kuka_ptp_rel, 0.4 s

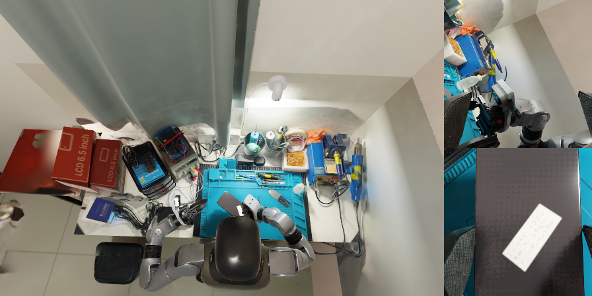R joints -15 -36 15 -42 44 75 19, 190 -28 65, 23 70 -68, 82 -52 -26, 75. L joints 21 46 20 -22 -105 50 -43, 192 122 201, 52 -82 23, -41 0 91, 82. Camera 3 40 1096, 43 2 -90, 5 -100 0

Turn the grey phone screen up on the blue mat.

R: PTP_REL {A1 -5.37, A2 -0.73, A3 14.01, A4 1.83, A5 -7.23, A6 1.44, A7 -6.00}
R: GRIP(34.7)
L: PTP_REL {A1 -0.62, A2 -1.43, A3 0.95, A4 0.14, A5 0.52, A6 1.55, A7 0.47}
L: GRIP(82.2)
